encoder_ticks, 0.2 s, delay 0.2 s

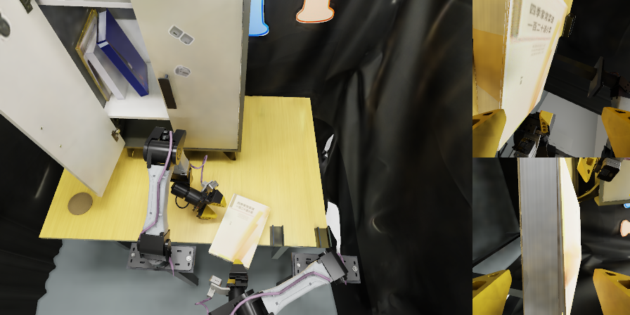R joints 119 171 88 -61 60 65, 5 22 37, 95 8 -29, 29 -9 95, 74. L joints -3 148 57 -41 65 26, 196 100 108, -33 -89 -32, 19 -39 90, 90. Camera -130 30 1160, 47 1 -88, 6 -100 2
3405,3994,3050,1349,2736,2784,74,2012,3732,2700,1584,2790,2345,90

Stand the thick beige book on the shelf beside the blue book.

3319,3983,2981,1528,2806,2648,75,2012,3732,2700,1584,2790,2345,91
